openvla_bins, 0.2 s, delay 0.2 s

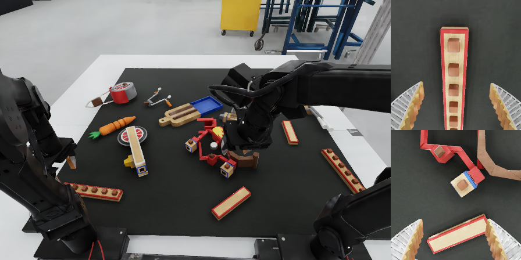R 109 51 558, -17 54 82, 98 -1 21, 53. L -373 121 601, 4 78 62, 14 -62 77, 58. Camera 566, -1 -75 -66

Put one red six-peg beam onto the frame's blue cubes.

128 128 128 127 128 128 150 128 127 128 128 128 128 160
